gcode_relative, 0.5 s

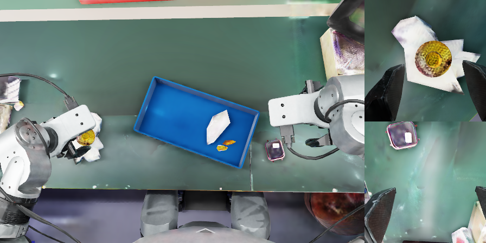R 240 -201 101, -4 0 -100, 100 6 -4, 81. L 210 272 45, 15 -19 -97, -85 -53 -3, 56. Camera 148 7 700, 14 6 -99, 1 -100 -6

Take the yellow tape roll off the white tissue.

T1 G91 G1 X0.0 Y0.0 Z0.0 A0.0 B0.0 C0.0 S82.2
T2 G91 G1 X-0.8 Y-0.3 Z-11.7 A0.4 B-0.1 C-0.2 S19.6
